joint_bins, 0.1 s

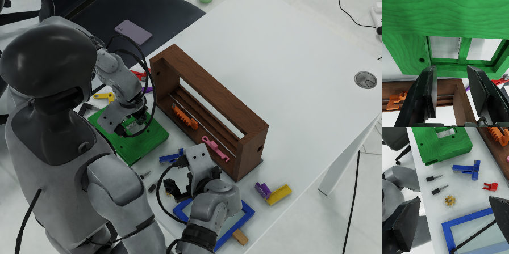R joints 7 -55 -8 -35 29 40 65, 170 -128 114, 12 76 -64, 93 -31 -20, 80. L joints -84 54 -89 -25 26 -9 -78, 223 89 73, 14 12 -98, 1 99 12, 35. Camera -168 -475 1054, 40 38 -84, 69 -72 0

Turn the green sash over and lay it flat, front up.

128 128 128 128 128 128 128 255 124 129 123 128 127 127 130 110
